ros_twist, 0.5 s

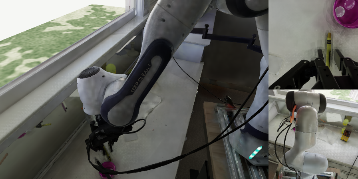R 558 143 22, -9 9 -99, 75 66 0, 27. Camera 378 511 645, 15 -77 -63, -98 -19 0

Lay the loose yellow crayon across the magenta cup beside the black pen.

twist: {linear: {x: -0.001, y: -0.001, z: -0.001}, angular: {x: 0.00, y: 0.00, z: 0.00}}
gripper: {position: 0.027}
